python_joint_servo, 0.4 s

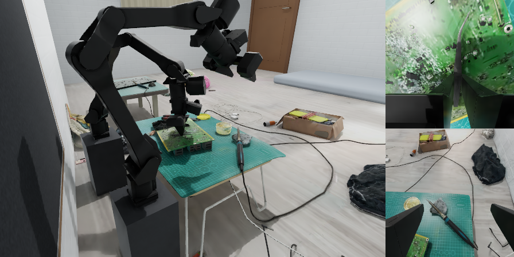R joints 1 69 73 -44 0 0, 348 -225 284, 77 1 -64, 1 -100 0, 86. L joints -46 108 77 -54 1 -3, 249 -35 51, 4 -8 -100, -69 -73 3, 6. Camera -150 -678 400, 53 75 -40, 82 -57 0
right.servo_j([0.011, 1.202, 1.271, -0.767, 0.000, 0.005])
right.gripper.move(0.086)
left.servo_j([-0.810, 1.888, 1.345, -0.938, 0.021, -0.050])
left.gripper.move(0.006)

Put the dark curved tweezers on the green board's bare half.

left.servo_j([-0.810, 1.896, 1.338, -0.926, 0.021, -0.049])
left.gripper.move(0.000)
